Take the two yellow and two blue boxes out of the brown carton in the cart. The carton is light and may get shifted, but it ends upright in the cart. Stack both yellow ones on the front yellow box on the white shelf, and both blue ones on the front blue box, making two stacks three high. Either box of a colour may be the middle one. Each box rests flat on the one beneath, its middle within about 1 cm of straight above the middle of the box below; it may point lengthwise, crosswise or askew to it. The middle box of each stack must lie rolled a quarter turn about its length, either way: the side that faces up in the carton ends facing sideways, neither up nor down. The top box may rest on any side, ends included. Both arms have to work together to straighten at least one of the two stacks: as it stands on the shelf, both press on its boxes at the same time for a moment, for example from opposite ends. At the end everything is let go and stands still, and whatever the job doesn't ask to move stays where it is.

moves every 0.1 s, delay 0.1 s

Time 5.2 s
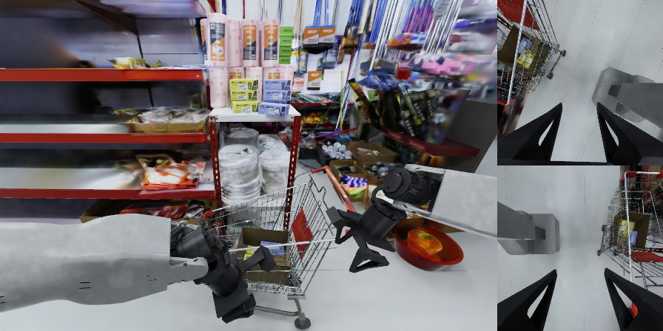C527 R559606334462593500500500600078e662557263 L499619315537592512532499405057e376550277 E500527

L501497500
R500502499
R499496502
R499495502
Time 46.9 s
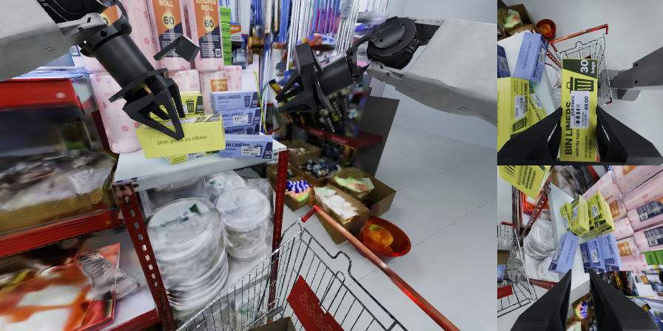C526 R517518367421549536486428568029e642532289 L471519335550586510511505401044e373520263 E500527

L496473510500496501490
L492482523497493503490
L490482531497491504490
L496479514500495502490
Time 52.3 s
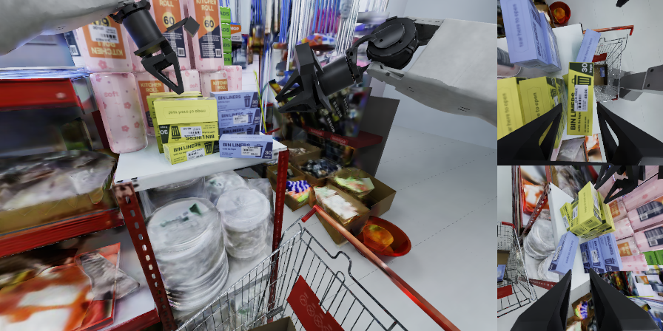C526 R517518367421549536486428568029e642532289 L462510372541591510524500403057e392507280 E500527

L490487493516501503472
L482495489518501503483
L478499489518501503500
L479500488519501503500
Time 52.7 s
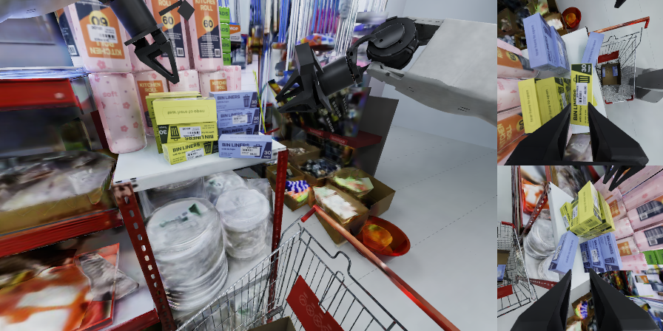C526 R517518367421549536486428568029e642532289 L458506370537588531522524405028e385509273 E500527

L482500487519501503500e471526478
L483501487518501503500e473528479
L483506489518501503500
L481513491517501504500
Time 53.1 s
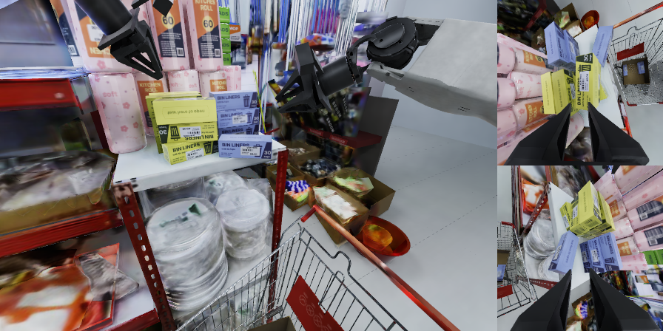C526 R517518367421549536486428568029e642532289 L452504365533577555519551416028e375517263 E500527

L482508489517501503500
L482501488518501503500
L482502488519501503500
L484506490518501503500
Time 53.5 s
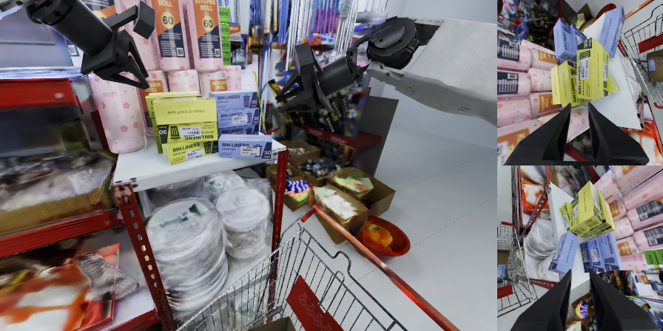C526 R517518367421549536486428568029e642532289 L446505362531564570515570430028e367526254 E500527

L485511491517501503500
R494501503 L490515496518500504500
R488503506 L495520498518501504500
R477507509 L498524501517501503500
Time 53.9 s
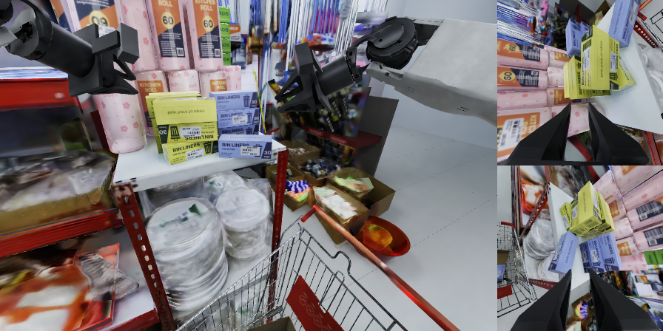C526 R516518368421549536487428568029e640532290 L441508360528540587510589455028e361537242 E500527

R469511512 L498527502517501503500
R466515513 L497528503517501504500
R465516512 L499527502517501504500
R479509507 L499517501509501502500
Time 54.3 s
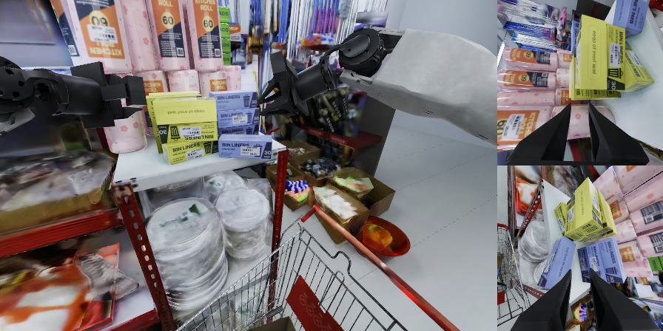C526 R506522372420549536487428568029e634532295 L441516361528520594506597477028e358544235 E500527

R482507507500500499500e485506512 L500516501507501502500
R481506508e484506513 L500510502511500502500
R481508510 L501513502512501502500
R486507505 L502517501504501501500
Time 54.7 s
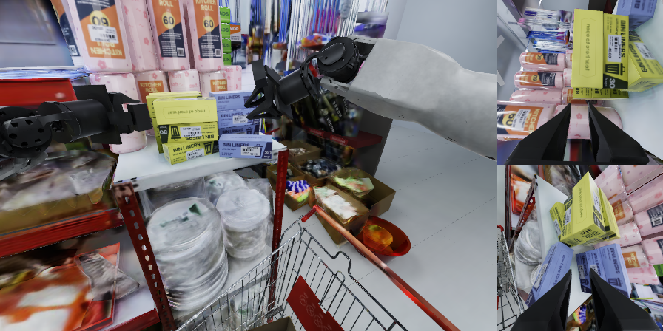C526 R498524375421549537487428568029e628533300 L440520362527505596503600494028e357548231 E500527

R488506503 L499510505
R490503504 L501503507502500501500
R491503506 L502503508503500501500
R492503505500501500500 L502506508502501501500
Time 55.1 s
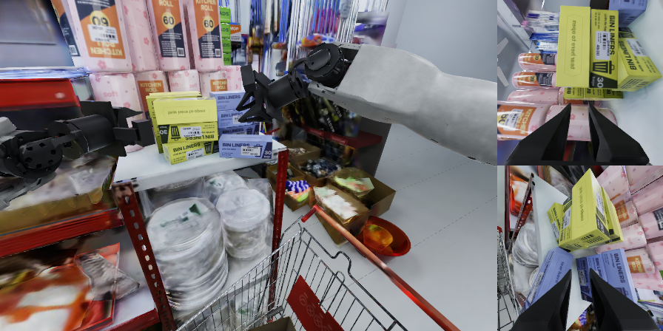C526 R494526377421549536486428568029e624534303 L440525364527502596502600498028e357550231 E500527

R491504503 L503507508
R492504503 L501504507502500500500
R493503504 L502503507
R493503504 L502506506
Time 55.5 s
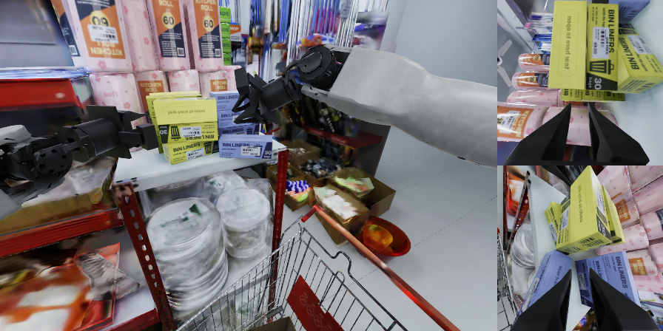C526 R491528378421549537487428568029e622534304 L440527367528499596502600500028e357550232 E500527

R495502502 L502504505e501504505
R498500501 L501500502e501504503
L501502502
L501508502
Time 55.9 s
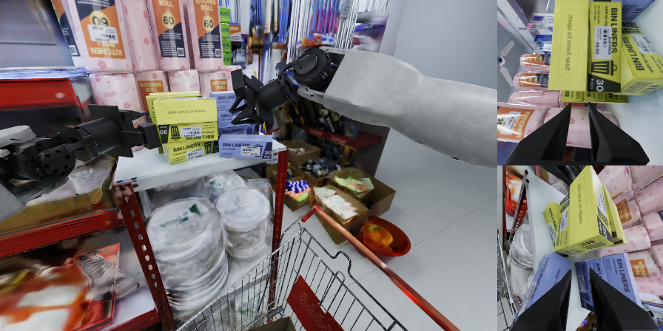C526 R489528378421549537486428568029e621534305 L440526367528498596502600502028e357550233 E500527

L501507502
hold
L501498500
L500498500
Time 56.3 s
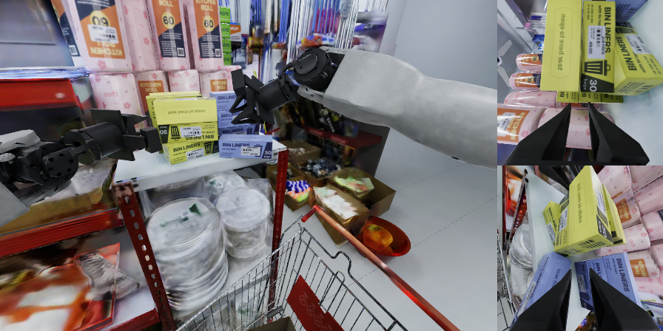C526 R490528379421549537487428568029e621534305 L441528368528499596502600500028e357551233 E500527

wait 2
R496500500 L503499501501499501500
R493501500 L506499502
R486502500500501501500 L511500501501498501500
R481503499 L513501501500497501500
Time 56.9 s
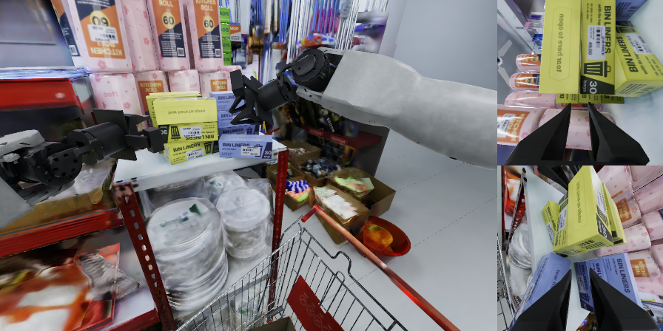C526 R488528379421549537487428568029e620534305 L441528368526499597501600501028e358550234 E500527

R486502498 L510500500
R488501498 L508499498
R489499500 L505499498
R489500501 L505499497
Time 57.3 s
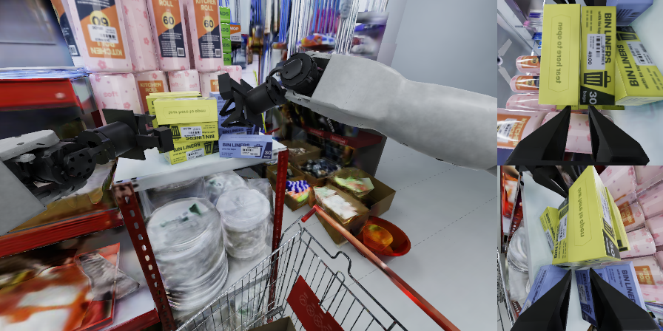C526 R483530379421549537488428568029e616535307 L445528369524499597500600501028e359550238 E500527

R492500500 L504499498
R492500496 L505499497
R493499495 L507499497
R495498496 L508499497
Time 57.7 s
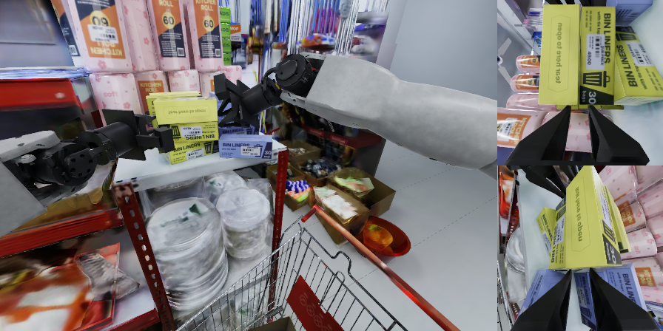C526 R481530379421549538488428568029e615535308 L445528368523499597500600501028e359550238 E500527

R493498494 L507498497
R492499492 L506499497
R492499492 L506499498
R494498493 L506499498
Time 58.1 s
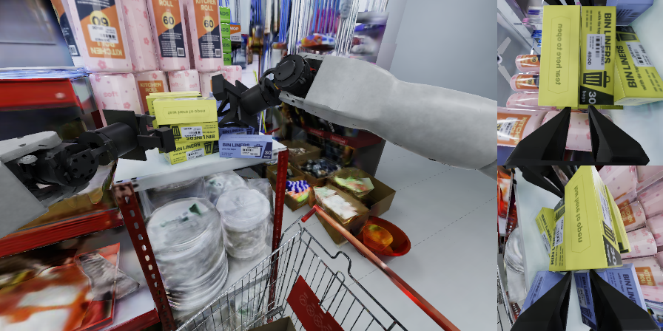C526 R480530379422549540489428568029e614535308 L445528368522499597500600501028e359549238 E500527

R494498494 L506499498
R494499494 L506498498
R494499494 L505498498
R494498494 L505499498
R494498494 L504499499
R495499494 L504499499
R495499495 L504499499
R495499495 L503499499
R495499495 L503499499
R495499495 L503499499
R495498495 L503499499
R495499495 L503499499
R495499495 L503499499
R495499495 L503499499
R495499495 L503499499
R496499495 L503499499
R499499500 L500499502
R503498505 L496499504
R505498505 L494499503
R506498505 L491499501
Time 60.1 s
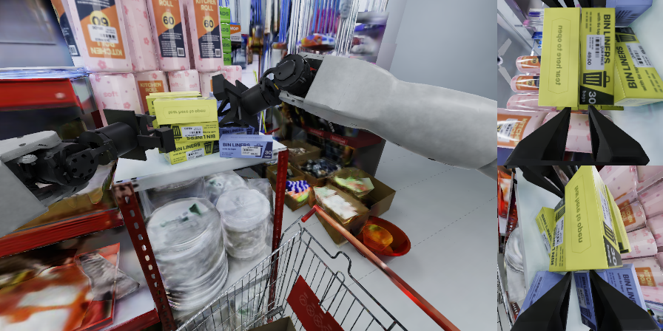C526 R481530380422549538488428568029e615535308 L445528369524499597500600501028e359550238 E500527

R510498504 L486499500
R514498504 L482499499
R526498498 L482499493
R537498492 L486498486500497499500
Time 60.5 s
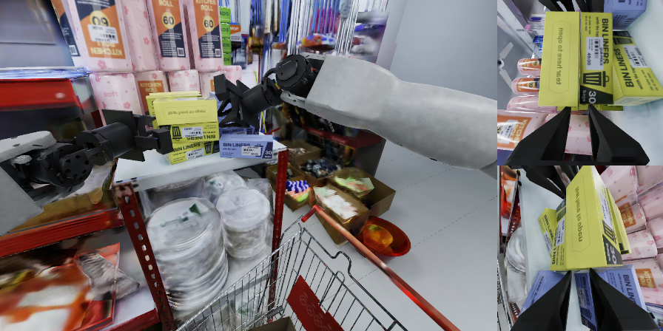C526 R481530378421549537487427568029e616535307 L445528367527499596499600501028e358550236 E500527

R538498494499503500500 L487498487500497499500
R538496494500505500500 L491500482498497499500
R534494486501504501500e529508483 L496499475495497498500
R531495479e529509483 L499497471495497498500
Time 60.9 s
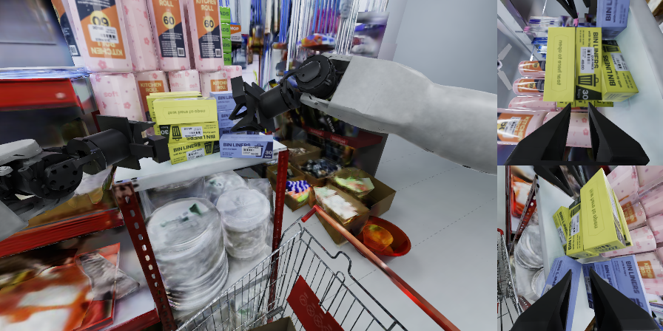C526 R490531371421549536486428568029e625536302 L447531360529502596500600498028e357551231 E500527

R532498481500503500500 L503497475493498497500
R535500483499505499500 L509500479489499496500
R533497482499504500500 L511499481489499497500
R532495480500503500500 L513500482489499497500
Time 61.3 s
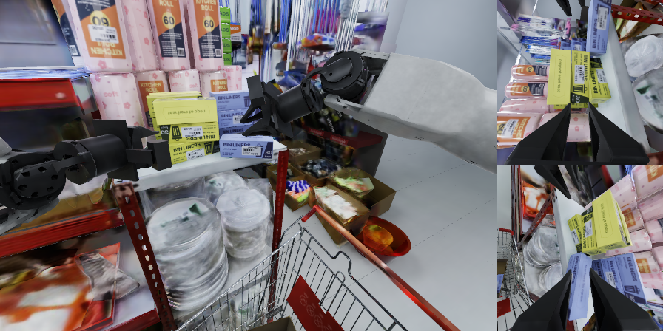C526 R499530357420549535486428568029e636538295 L455532347532515593503598483028e357550229 E500527

R533494480501504500500 L514503483488499497500
R532495481500504500500 L513504485489500497500
R523495493500504500500e516506486 L513510487489500496500
R515495504501503500500e507505494 L512518488486500496500
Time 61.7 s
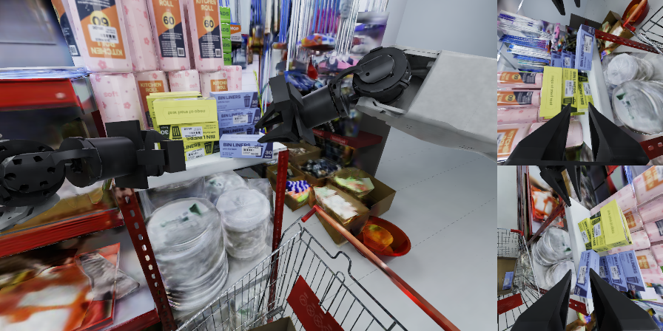C526 R506529348421549535486428568029e643539289 L464535340537527589505595468028e357548232 E500527

R510499511500503500500 L507517491488499497500
R508504510499503500500 L505519495489499497500
R508500509500503500500 L504526498488499497500
R508498508500503500500 L504530499488499497500e502507507
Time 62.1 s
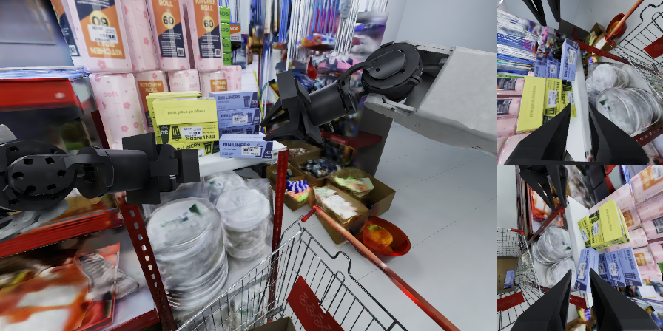C526 R508528348421549536487428569029e644540288 L471543335542540582508588453028e358547235 E500527

R506497507 L503534500488499497500e502509507
R504498504 L502540500486499497500
R502498502 L502551501483500497500
R502499501 L499534503489499498500
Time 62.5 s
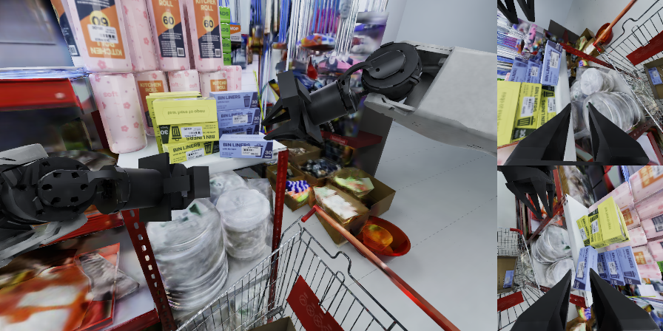C526 R508528349421549537487428569029e644540288 L476555333547550573509580440028e359549238 E500527

R502499501 L496523506492498498500
R501499501 L497527506491498498500
L499536505488499498500
L497527504491499499500
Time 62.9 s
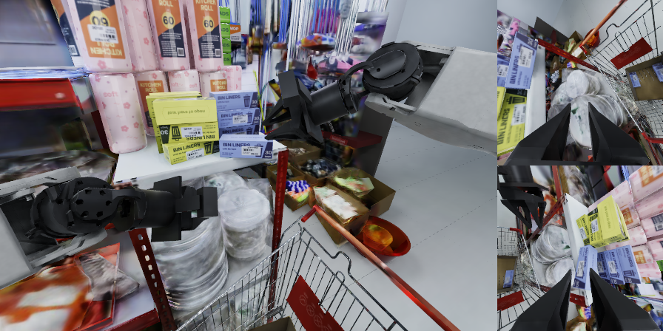C526 R509528349421549537488428569029e644540288 L479570331551559563508569428028e359551241 E500527

L497524505492499499500
L498529505491498498500
L499538505488499498500e503513508
L497529504491499499500e502511505
